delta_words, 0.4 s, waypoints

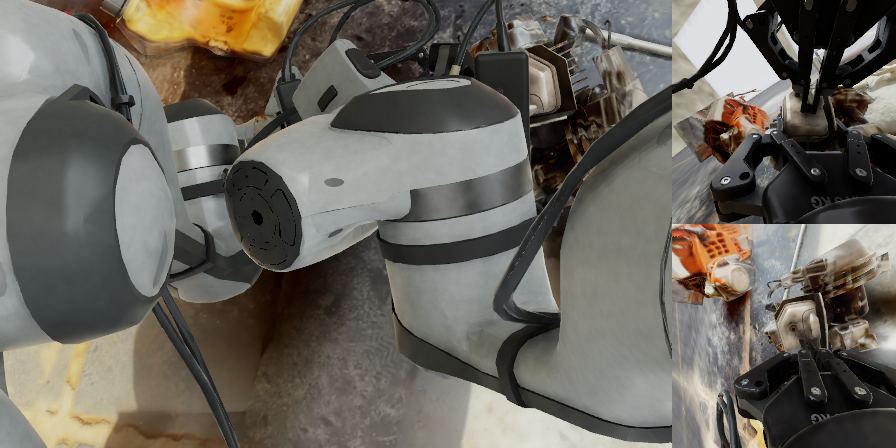R -60 690 360, 33 76 55, -9 61 -79, 8. L -65 717 379, 99 -1 15, 13 55 -83, 64. Camera 855, -26 90 34, 96 28 0

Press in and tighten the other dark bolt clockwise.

R right 4 down 14 away 12 tipaway 13 cw 29 tipleft 22 close 7 L right 1 down 2 near 2 tipaway 0 close 40
